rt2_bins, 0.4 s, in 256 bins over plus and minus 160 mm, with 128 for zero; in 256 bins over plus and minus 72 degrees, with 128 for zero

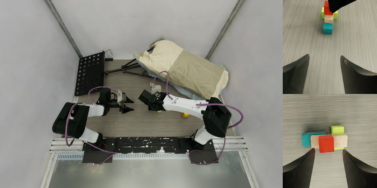R 233 -66 79, 55 -9 -83, -3 -100 9, 52. L 240 94 80, 8 -98 -20, -100 -9 1, 57. Camera -110 13 854, 49 2 -87, -1 -100 -3

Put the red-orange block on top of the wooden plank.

0 117 122 167 142 119 129 36 128 128 128 128 128 128 84
